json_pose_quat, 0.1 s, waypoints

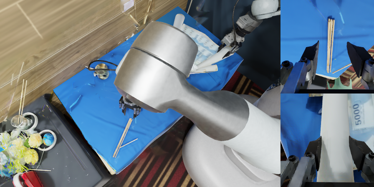R 330 -244 40, 7 34 -94, 98 -18 1, 39. L 387 341 84, -12 23 -97, -90 -43 0, 41. Camera 165 466 930, 29 -25 -92, -67 -75 -1
{"right": {"position": [0.330, -0.244, 0.040], "rotation": [0.111, -0.756, -0.631, -0.138], "gripper": 0.039}, "left": {"position": [0.387, 0.341, 0.084], "rotation": [0.068, -0.839, 0.528, 0.112], "gripper": 0.041}}

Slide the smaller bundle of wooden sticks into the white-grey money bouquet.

{"right": {"position": [0.331, -0.244, 0.040], "rotation": [0.111, -0.756, -0.630, -0.137], "gripper": 0.032}, "left": {"position": [0.383, 0.345, 0.069], "rotation": [0.067, -0.839, 0.529, 0.111], "gripper": 0.042}}
